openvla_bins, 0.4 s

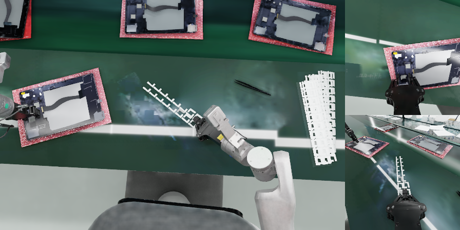R 78 17 853, -58 -43 69, 70 -70 16, 0. L -447 3 846, -1 18 98, 98 -19 4, 33. Camera 848, 0 -22 -97

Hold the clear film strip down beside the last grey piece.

127 127 127 129 127 128 0 132 126 119 130 130 134 124
